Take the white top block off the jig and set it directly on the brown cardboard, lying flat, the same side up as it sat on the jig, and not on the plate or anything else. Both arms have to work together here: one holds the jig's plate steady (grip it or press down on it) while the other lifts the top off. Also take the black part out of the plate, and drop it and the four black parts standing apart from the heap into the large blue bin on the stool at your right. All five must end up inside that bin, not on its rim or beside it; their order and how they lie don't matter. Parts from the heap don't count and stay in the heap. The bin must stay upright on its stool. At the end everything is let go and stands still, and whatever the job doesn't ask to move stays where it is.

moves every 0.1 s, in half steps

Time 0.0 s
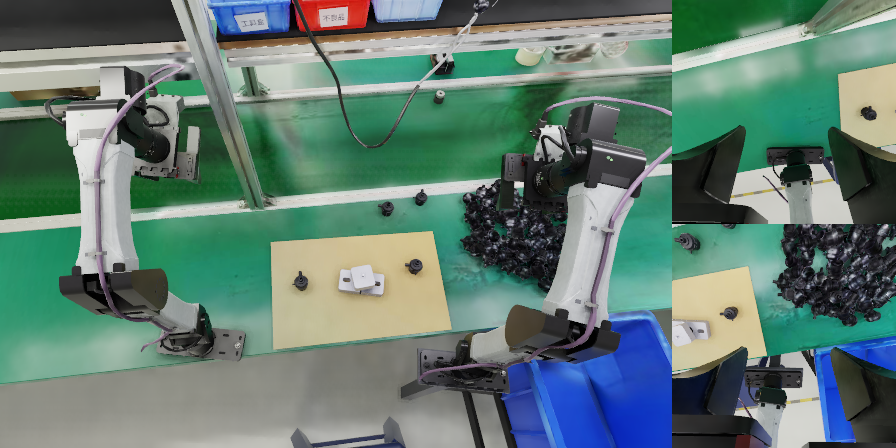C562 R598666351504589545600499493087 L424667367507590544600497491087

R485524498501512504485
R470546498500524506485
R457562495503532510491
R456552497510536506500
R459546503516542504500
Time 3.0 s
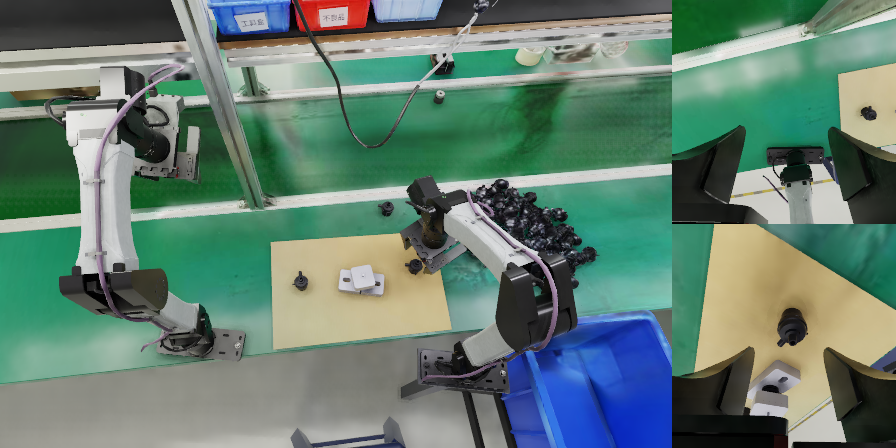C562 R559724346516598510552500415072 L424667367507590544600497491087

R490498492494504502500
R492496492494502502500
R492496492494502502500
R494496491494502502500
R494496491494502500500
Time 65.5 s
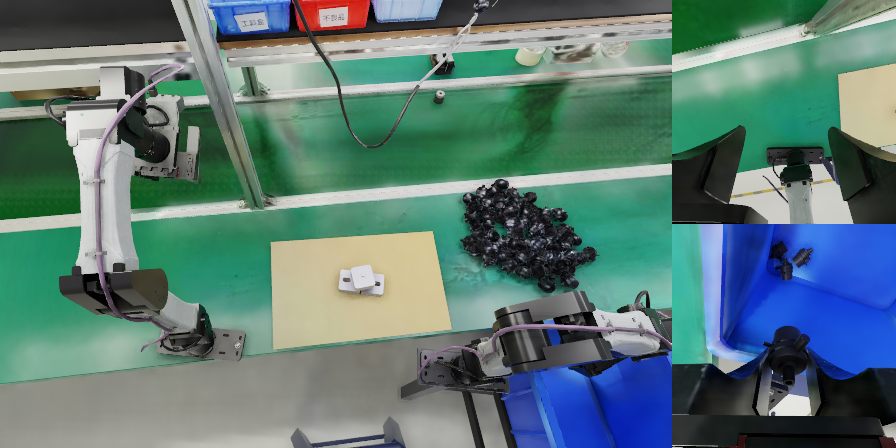C562 R638727287518598507542499409033 L424667367507590544600497491087

R522494496506500492490
R518494499506498492540
R516492504506496492540
R514492505506496492534
R514494505506496492500
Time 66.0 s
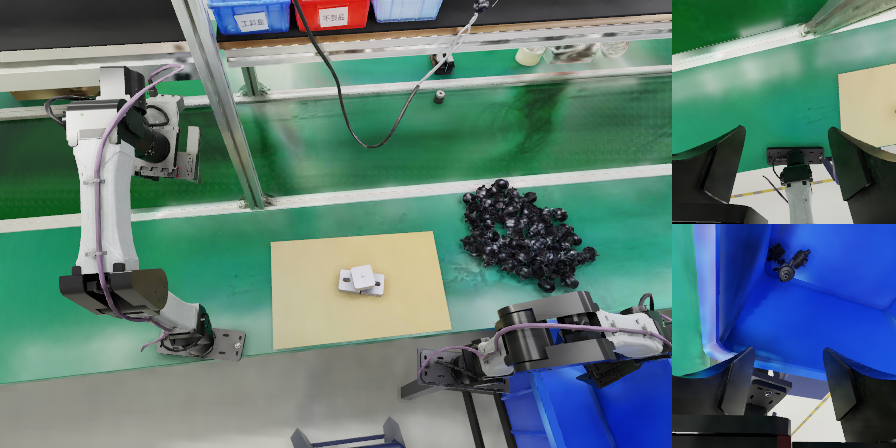C562 R640727286519598507541499409071 L424667367507590544600497491087

R513494503506498492500
R511494503506498492500
R507494502505498495500
R503494503
R501496502
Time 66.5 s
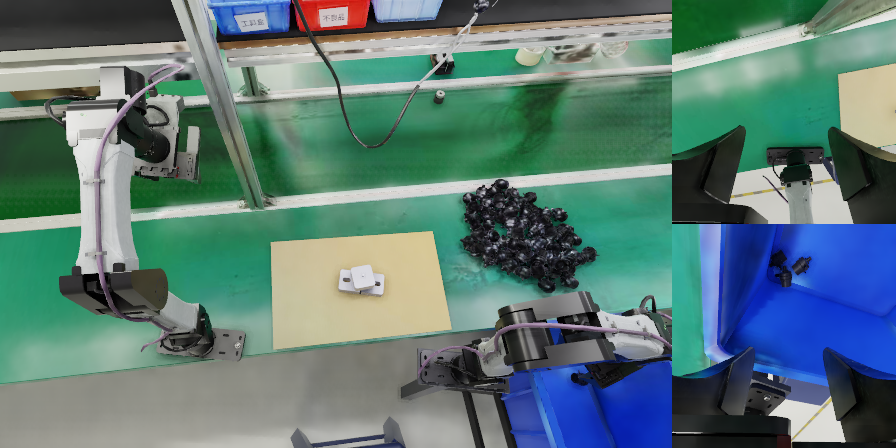C562 R641727286520597510542501409071 L424667367507590544600497491087

R500496500
R500496500
R500496500
hold
hold
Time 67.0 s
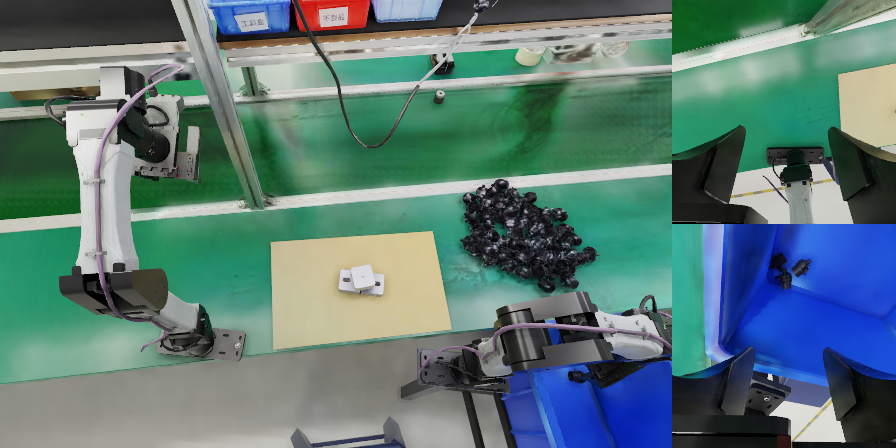C562 R641726287522597510542500409071 L424667367507590544600497491087

hold
hold
R480498520502494499511
R463496541504486499511
R446496560506478498507
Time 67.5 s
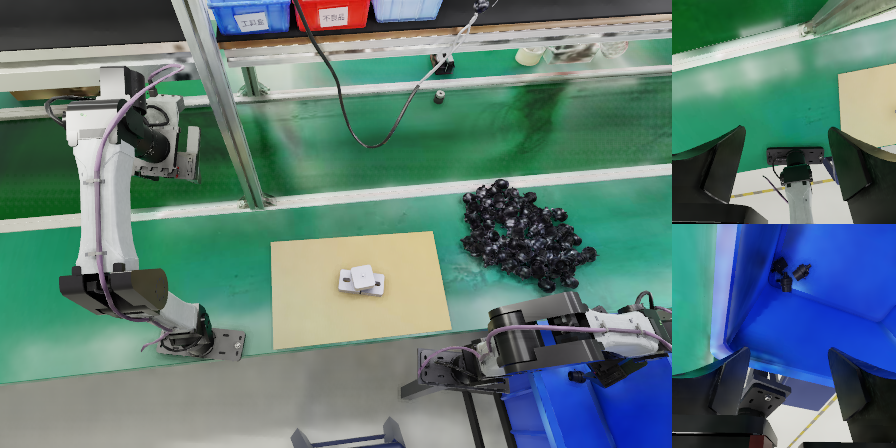C562 R641724288525596511544499410082 L424667367507590544600497491087

R430502571507476502500
R424506570506478507500
R421508567505480509500
R416510564505482511500
R412510559503482512500
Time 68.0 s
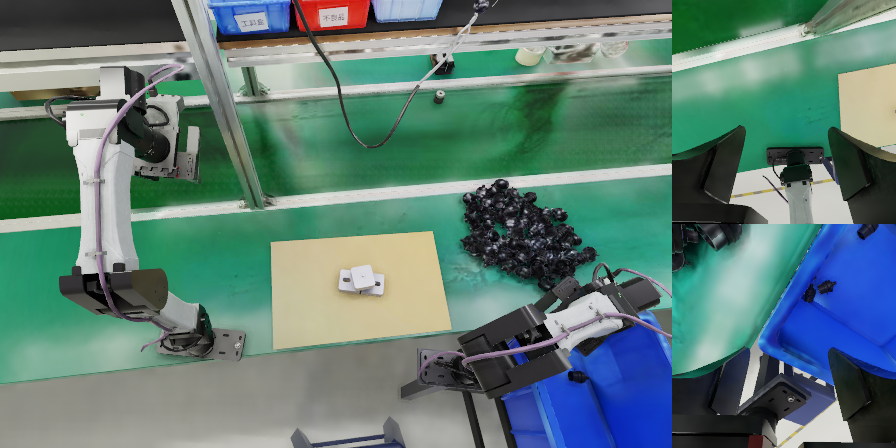C562 R630721305527594522563500422082 L424667367507590544600497491087

R411510553503484512500
R410510551501484512500
R411510547501484510500 L519514485495502497500
R412512542498484509500 L537530469493506496500
R414512533498484507500 L554542454490508494500
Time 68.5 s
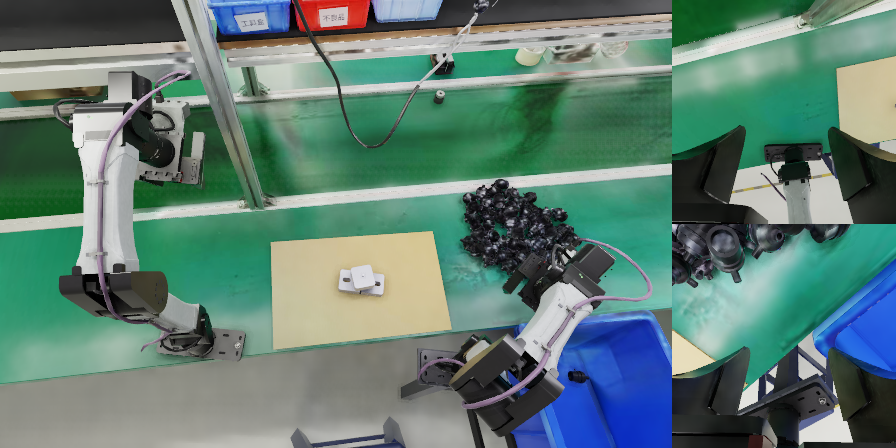C562 R615719319521592534577506436082 L427671364509592539599496488087

R417512530495486505500 L561540450492508492500
R419512524495486503500 L563536456496504493500
R421512523494486502500 L562538461495504491500
R422512517494486500500 L565542464494504491460
R426512516495486497500 L565542466494502491460
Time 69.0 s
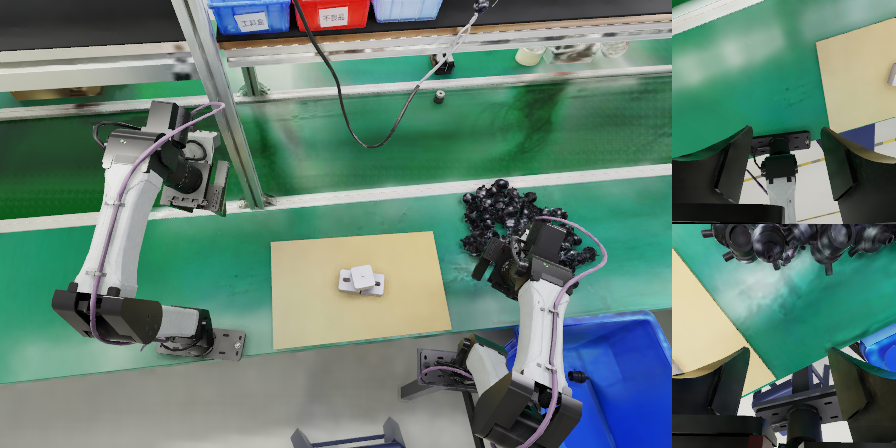C562 R598717329513590541588509454082 L440680354515594530598490482060

R426512511497486495500 L568542469493502489460
R428510511497486495500 L569542471493502489460
R430510510498486492500 L572542475493502489460
R433508512502486491500 L577542477491502488479
R433504512504486491500 L580542481485506483500
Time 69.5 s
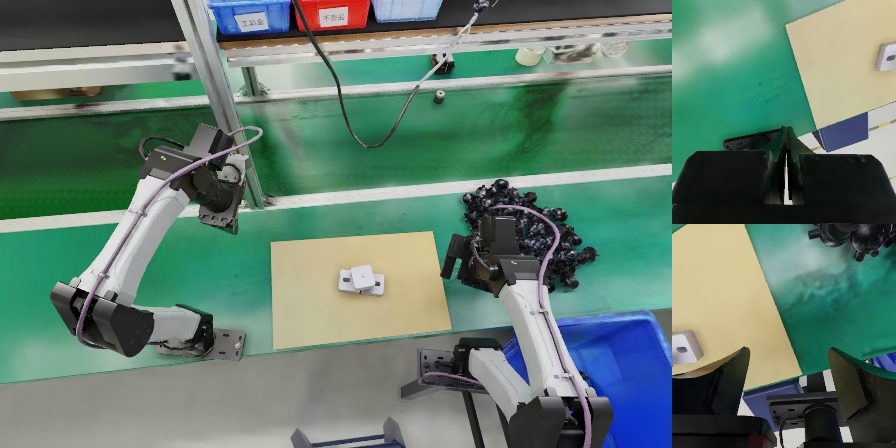C562 R580717332504589545596508474082 L453689347520595522596485477000

R433502514506484490500 L583542484478510479500
R433500512508484490500 L586546487469516475500
R431498512510484489500 L592550488462520475500
R429496513511486489500 L594550487459522472500
R427494515511488489500 L596544487459524472500
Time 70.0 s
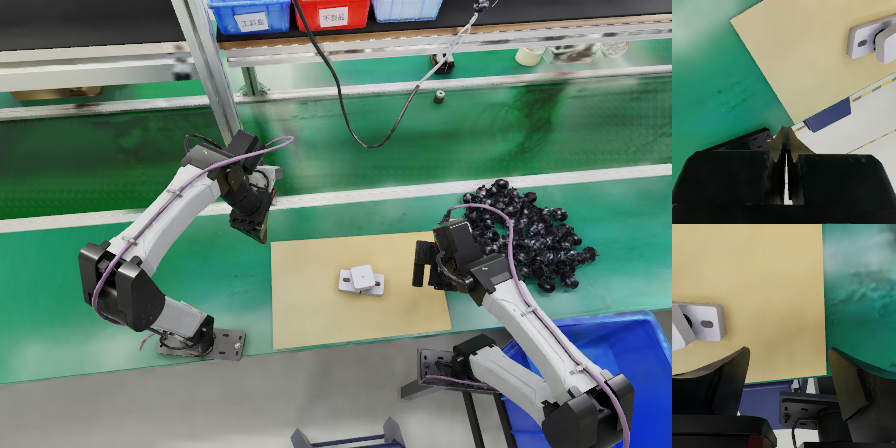C562 R563717330497588547600506495082 L468698346532595500591469472000

R427488520514490490500 L597540491459524472500
R425486522514490492500 L598534494461526471500
R425486522517490493500 L600526502466526468500
R423488521517490493500 L600522502468526467500
R418490520515490494500 L597522499469526469500
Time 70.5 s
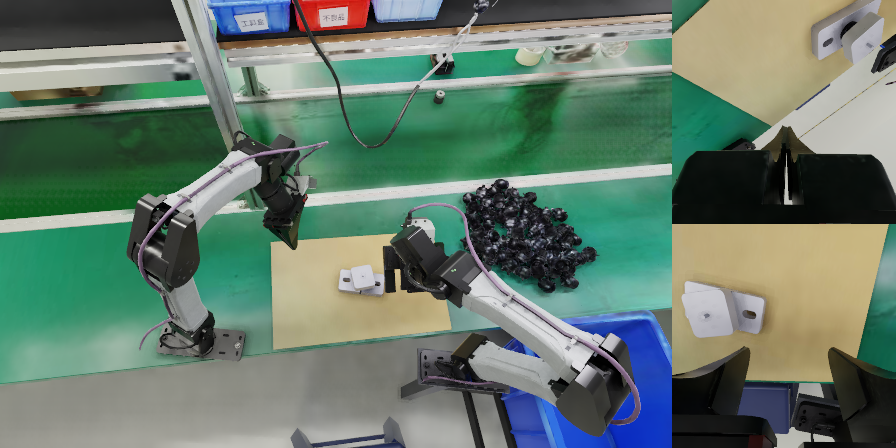C562 R546715330491586550599503512082 L485708347542587473582451470000

R416490520515492494500 L596524497469524471500
R444492521513498494500 L568512492477518475500
R452496521515498494500 L559512488477516477500
R456500520515496494500 L553510488478514479500
R449502518513494494500 L555514489476516481500
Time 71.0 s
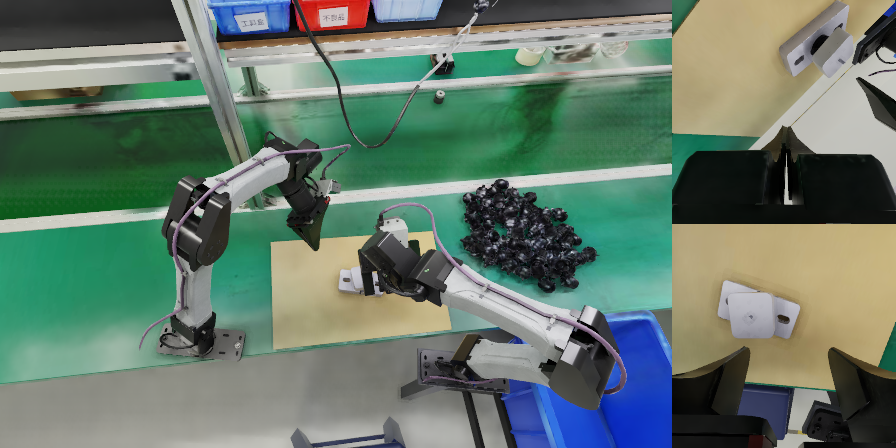C562 R534715330488585552598501521082 L497714348548578459573439469000

R459502517514496496500 L543512484479514485500
R466502519512500497500 L534508481483510490500
R472504518512504497500 L527502478488506493500
R472508518509506495500 L526504481488504495500
R473508515509506495500 L526508483488502495500
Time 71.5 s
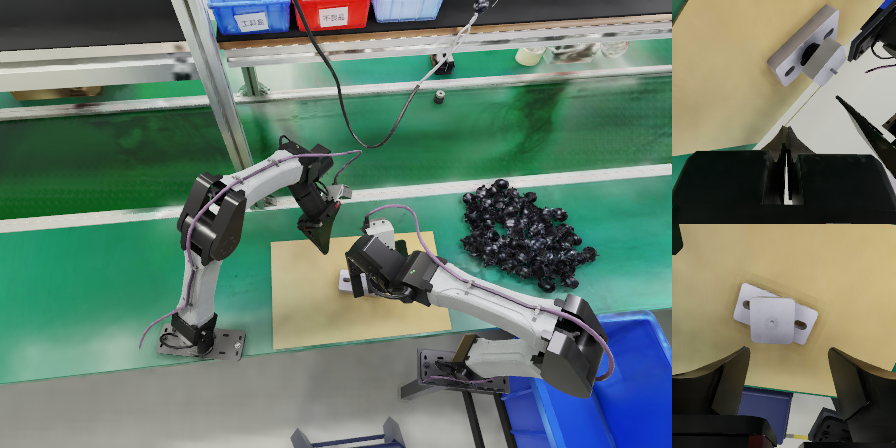C562 R528716330486584553597500525082 L502717347548575454569435467000

R475506515510506497500 L525512487489500497500
R477504514510506497500 L524512487489500497500
R477506516508506498500 L524512487489500497500
R479506516507506496500 L523510486489500497500
R485504514507506496500 L519506487489498499500
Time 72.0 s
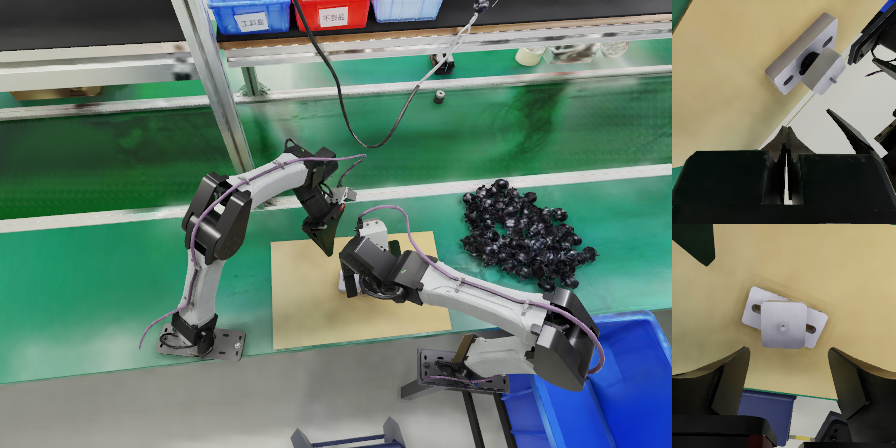C562 R525717330486584553597500525082 L505719347549574454568435467000

R489502513509506495500 L515504488489498499500
R493502514509506495500 L511502487487498499500
R495502514509506495500 L508502485487500499500
R495502514509506495500 L508502485487500499500
R495504514507506496500 L507502486487500499500
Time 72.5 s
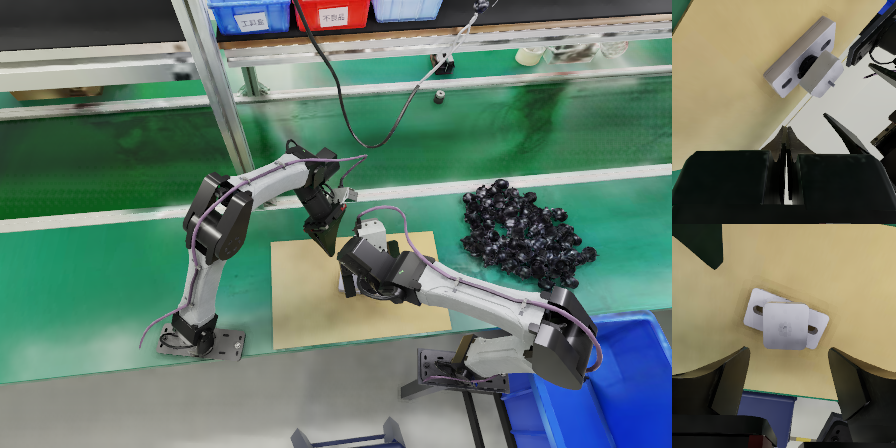C562 R525717331487583554597500524082 L506719347549574454568434468000

R495502512507504496500 L507500486489500499500
R498500509506504498500 L504496491494500500500
R499498504 L502494493
L499496496
L497496497
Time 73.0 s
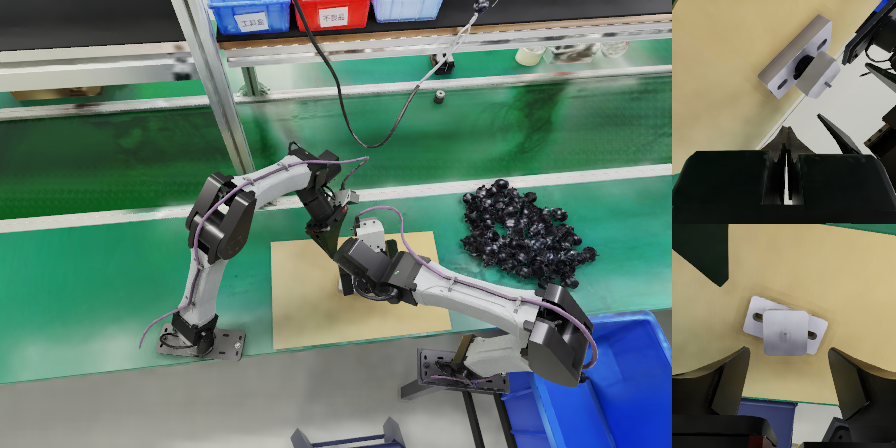C562 R524717332489582557598498522082 L507720346550572451567433470000

L497498497
L498498499
hold
hold
hold
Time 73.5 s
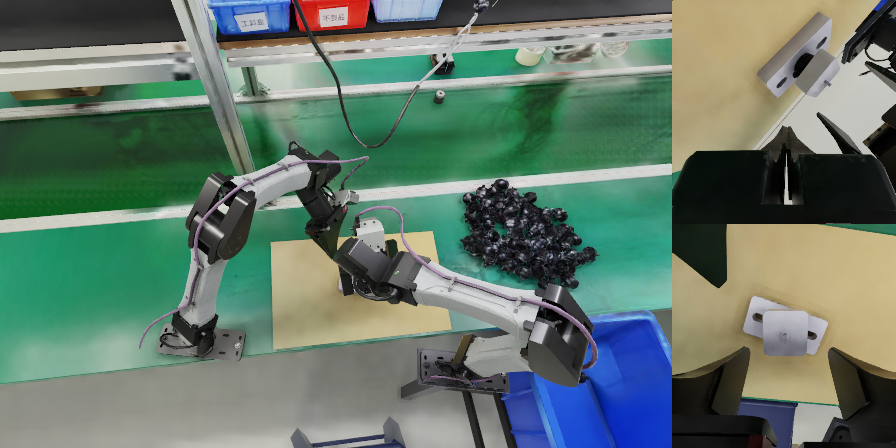C562 R524717332489582557598498522082 L507719345550572451568433470000

hold
R497512503 L516524491
R494520508 L533546485501498498500
R494522508 L531548485
R498526507 L532560481
R502528506 L529558486501498498500
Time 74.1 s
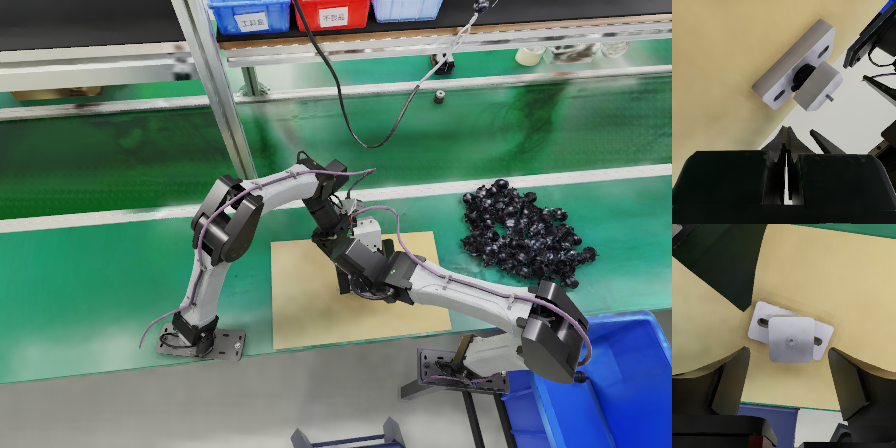C562 R522718334488581558598499522082 L511724342549572450568433470000

R505528503 L526548489
R509534502 L522544488
R513540501495500495500 L516540490501500498500
R513542503495500495500 L512540491
R513542501495500495500 L511540489
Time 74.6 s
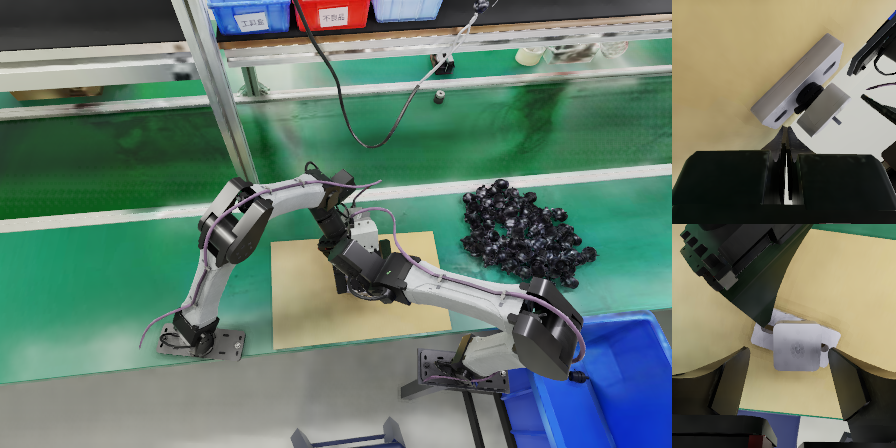C562 R521720334487580558598500522082 L514730339548572450568433470000

R515536500495500495500 L508536490499500498500
R515534500495500495500 L503534495
R516532498495500495500 L498532501
R518532497495498495500 L495532503501498498500
R517532495494498493500 L493532504
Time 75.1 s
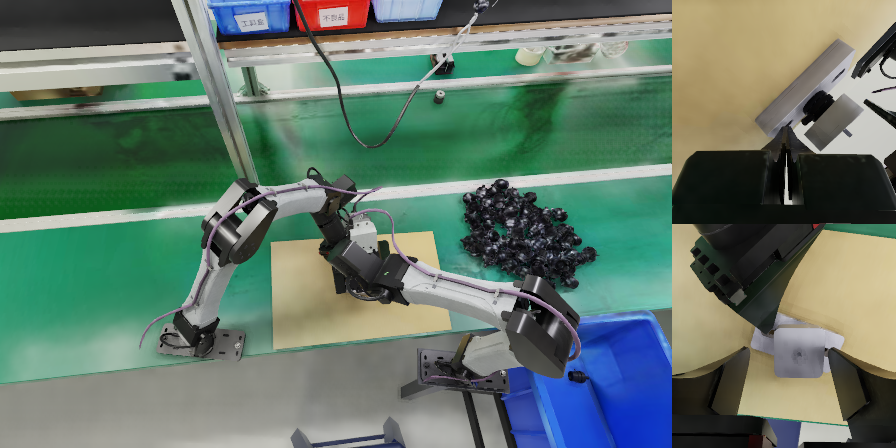C562 R520723335487580558598500521082 L515733338548572449568433471000

R517530495494498493500 L493530506
R517526495494498493500 L493528506
R517524495494498493500 L493528504
R519524495494498493500 L493528504
R519524495494498493500 L493528504
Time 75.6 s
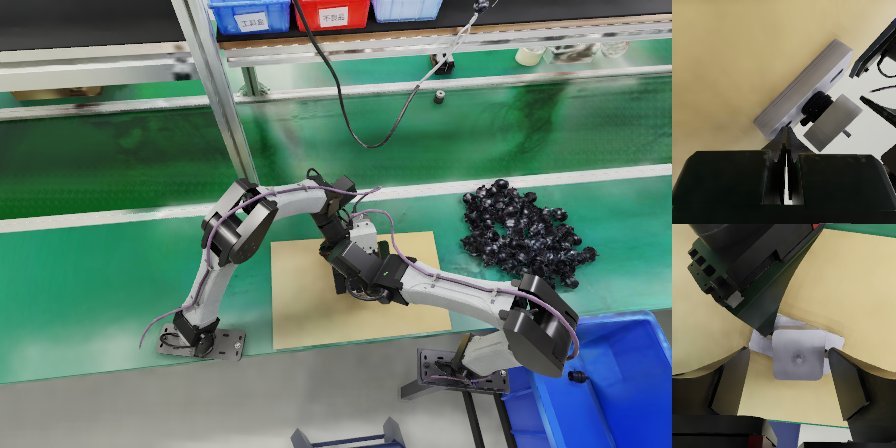C562 R521724335488581558598499521082 L515733337549570449567432471000

R517522493495498495500 L493528504
R509514495 L491528506
R501506496 L492528508507500502500
L491526506509500504500
L491524506508502506500
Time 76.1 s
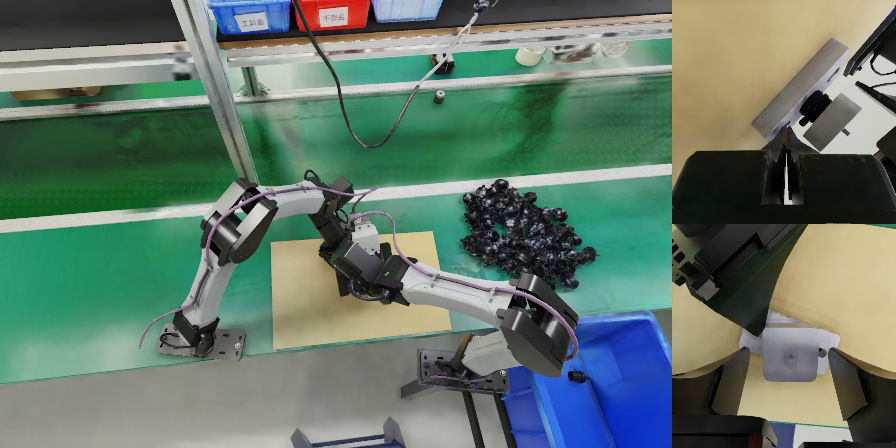C562 R522726335489582556597498522082 L515733337552567447566429475000

L489524507510502508500
L490524509510502508500
L490524509510502508500
R500500500500500500460 L490524509510502508500
R500500500500500500460 L490524509510502508500
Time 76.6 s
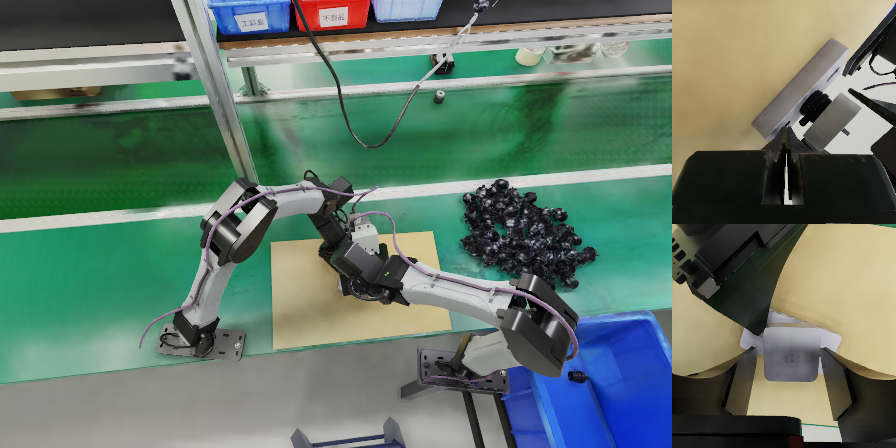C562 R522727335489582556597498522059 L515733337553567447565429475000

R500500500500500500460 L490524509510502508500
R500500500500502500460 L490526509510502508500
R500500500500502500460 L490524509510502508500
R500500500500500500460 L490524509510502508500
R504478499 L490524509510502508500
R505458497 L490524509510502508500
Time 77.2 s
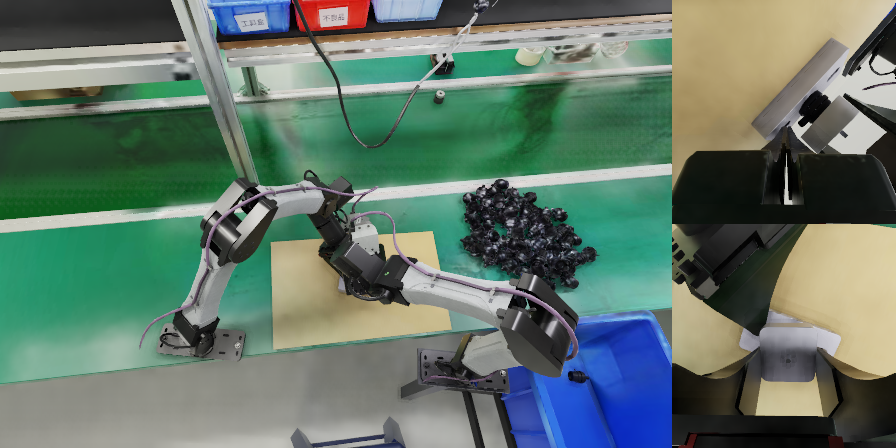C562 R522726335489582556597498523052 L515733337553567447565429475000

R502440499 L490524509510502508500
R497424503503502503490 L490524509510502508500
R491430506506502507490 L490524509510502508500
R493444506506502509490 L490524509510502508500
R499458502505500505490 L490524509510502508500
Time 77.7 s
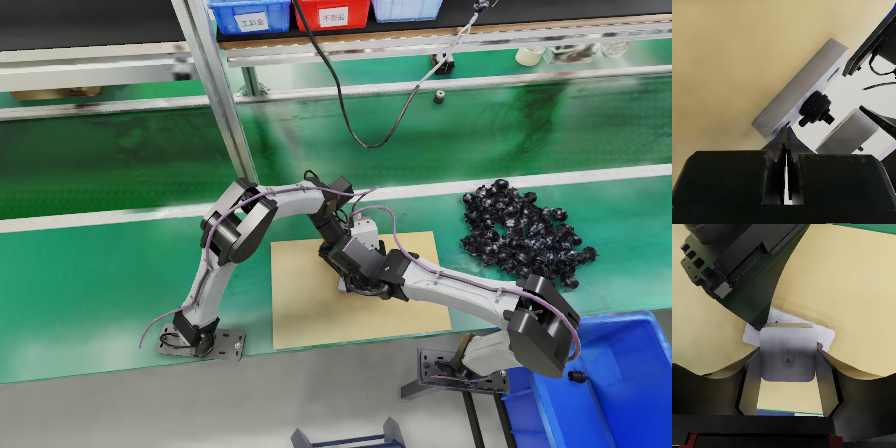C562 R523722334490583555597496523052 L515733337553567447565429475000

R499462502505500505490 L490526509510502508500
R495460505506502507490 L490524509510502508500
R493460506506502509490 L490526509510502508500
R493462506506502509490 L490526509510502508500
R495474505505502505490 L490524509510502508500
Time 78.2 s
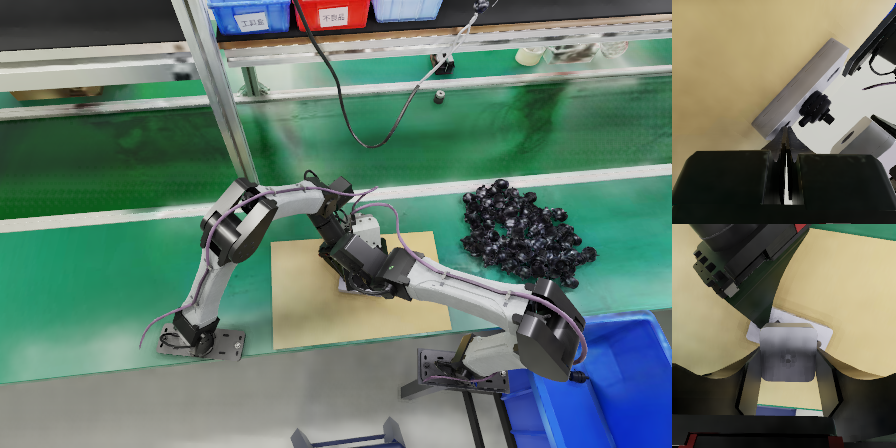C562 R522718335488582556597499523052 L515733337553567447565429475000

R499490502 L490524509510502508500
L490524509510502508500
R503502503 L490526509510502508500
R503502503 L490524509510502508500
R501502504 L490524509510502508500
R501502504 L490524509510502508500
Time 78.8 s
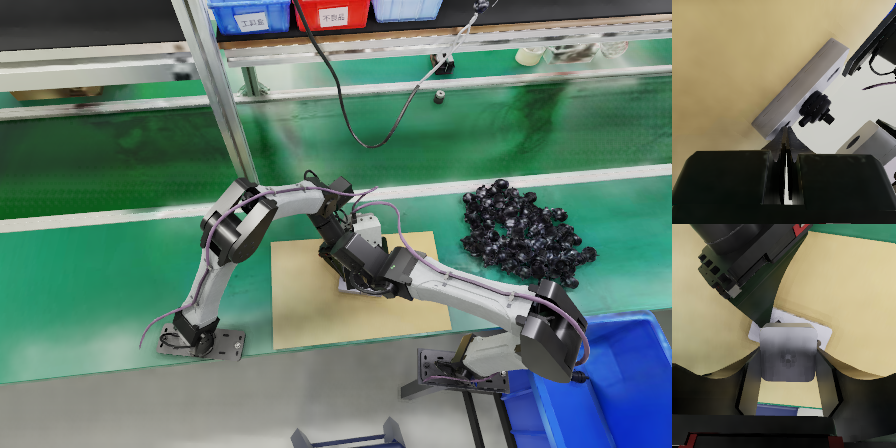C562 R522717335488582556598499522052 L515733337553567447565429475000

R501502504 L490524509510502508500
L490524509510502508500
L490526509510502508500
L490526509510502508500
L490524509510502508500
R487508476 L490524509510502508500
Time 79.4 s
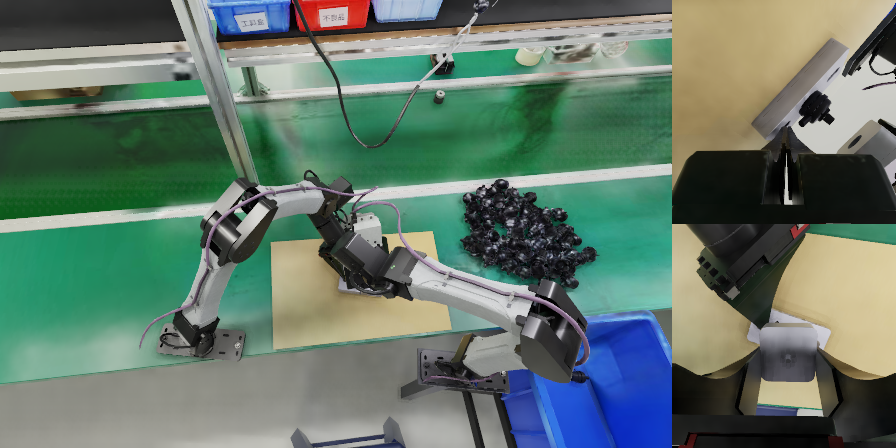C562 R522717335489581557598498521052 L515733337553567447565429475000

R474512451498504499490 L490526509510502508500
R463518431 L490524509510502508500
R463522423497504497490 L490524509510502508500
R466528428497506497490 L490526509510502508500
R469532432499506498490 L490526509510502508500
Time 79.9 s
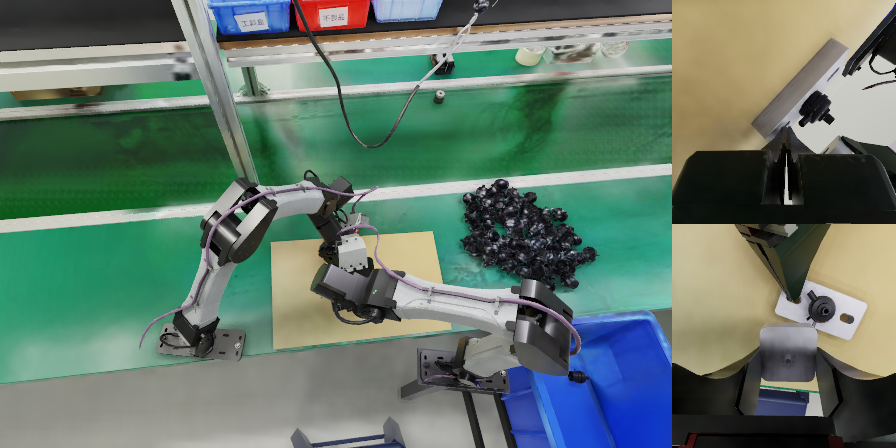C562 R513719322487581557597499523052 L515733337553567447565429475000

R475550445 L490524509510502508500
R482564455500504500490 L490524509510502508500
R493556473 L490526509510502508500
R502562483 L490524509510502508500
R505562486501502496490 L490526509510502508500
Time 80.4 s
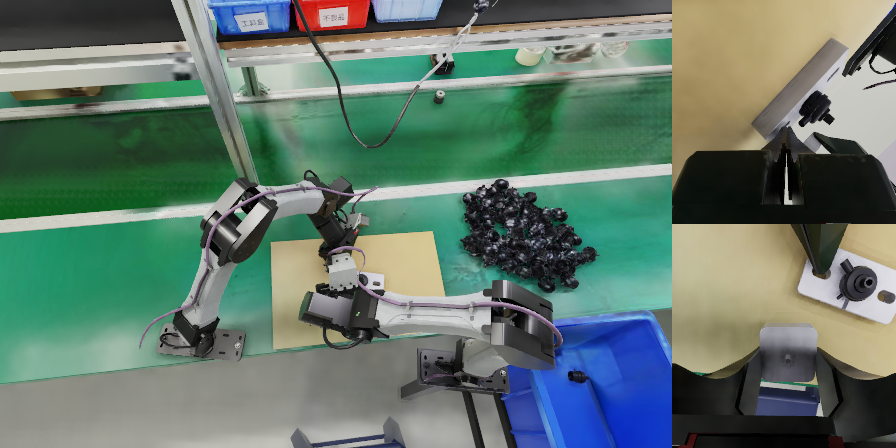C562 R509727315487581557598500522052 L515733337553567447565429475000

R507566488 L490526509510502508500
R510552489 L490524509510502508500
R514544490500498494490 L490524509510502508500
R514540492 L490526509510502508500
R516538491500498494490 L490524509510502508500
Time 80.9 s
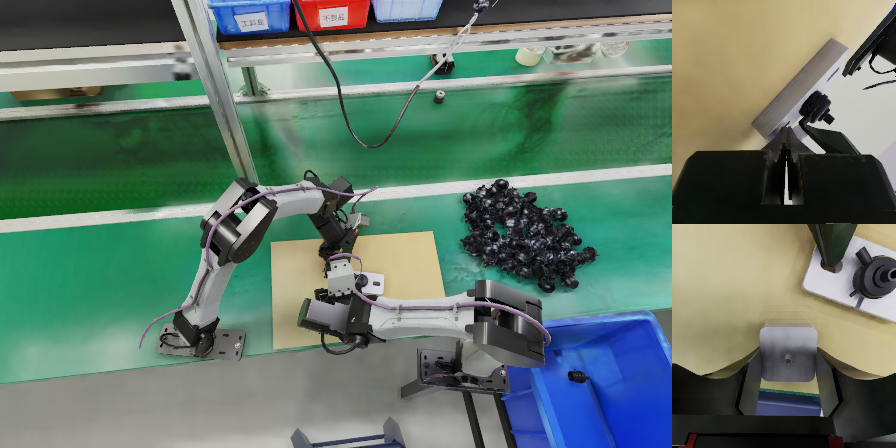C562 R508733314487581557598500522052 L515733337553567447565429475000

R520540490500498492490 L490524509510502508500
R520538490500498492490 L490526509510502508500
R519538493500498492490 L490524509510502508500
R521534492500498492490 L490526509510502508500
R523528492500498492490 L490524509510502508500
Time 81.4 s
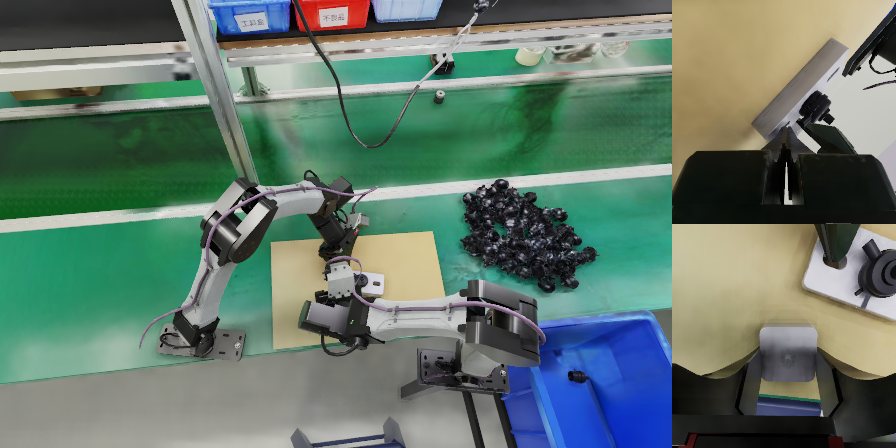C562 R509736314488581557598500522052 L515733337553567447565429475000

R521518494500498492536 L490524509510502508500
R518510499500500494536 L490524509510502508500
R518510499500500494531 L490526509510502508500
R518512497 L490526509510502508500
R517512495 L490524509510502508500
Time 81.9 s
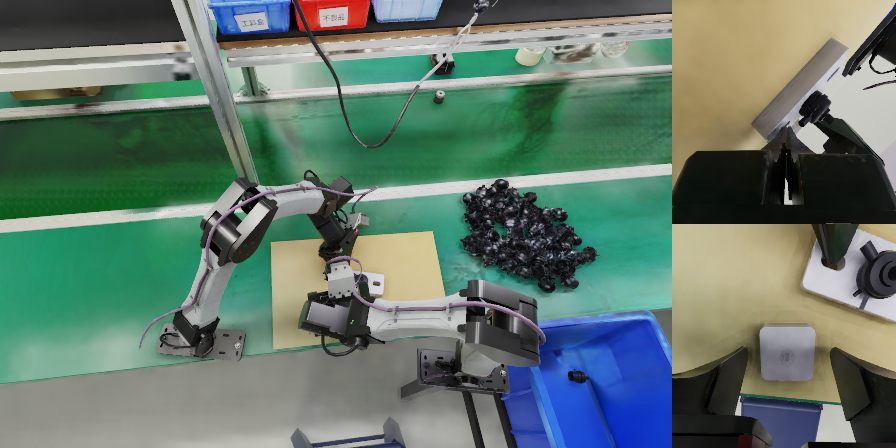C562 R509736314488581557598499521086 L515733337553567447565429475000

R517512495498500494500 L490524509510502508500
R517512495498500494500 L490524509510502508500
R517512495498500494500 L490526509510502508500
R517512495 L490526509510502508500
R517512495 L490524509510502508500
R515510496 L490524509510502508500
R510506497 L490526509510502508500
R506502498 L490524509510502508500
R504502499 L490524509510502508500
L490524509510502508500
R508470492499498498500 L491508506510502508500
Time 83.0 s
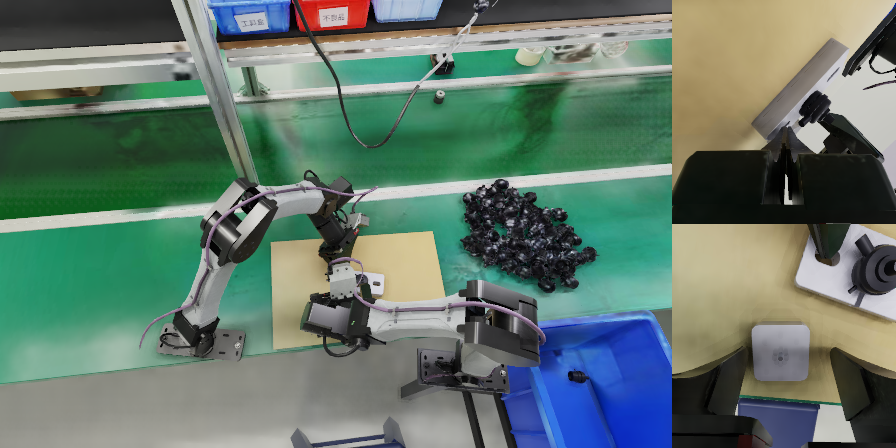C562 R510737314489581557598498521086 L515733337553567447565429475000

R512440484499498496500 L495492505510502508500
R510414491500500500500 L485472514510502508500
R496394501500502508500 L476450525512502507500
R503412520493490504500 L458432528512502507500
R523440531484476494500 L445414527514504505500
